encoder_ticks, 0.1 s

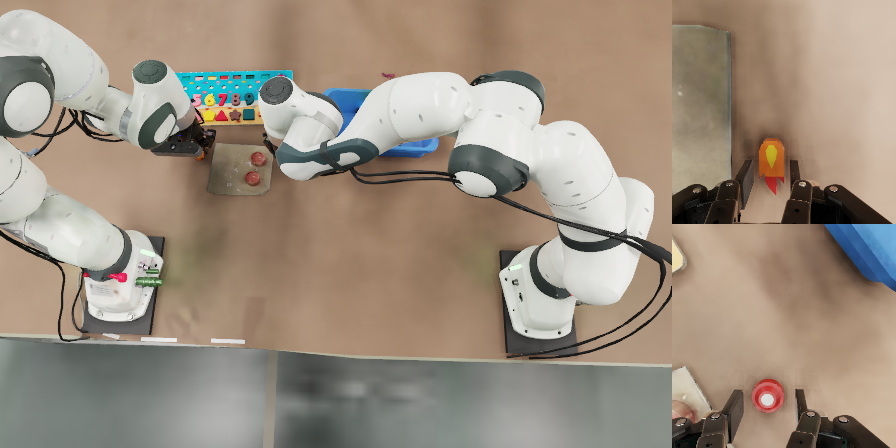R joints 65 44 2 -90 -4 135 94, 282 114 28, 0 -1 -100, -44 -90 1, 48. L joints -26 5 1 -164 -2 169 157, 322 377 21, 0 0 -100, 0 100 0, 34. Camera -255 -27 1190, 30 1 -95, 4 -100 0
2785,2550,2071,1019,2006,3584,3118,48,1752,2109,2055,186,2030,3973,3837,34

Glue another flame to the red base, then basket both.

2786,2566,2071,1028,2006,3593,3119,48,1752,2126,2053,190,2027,3986,3838,0
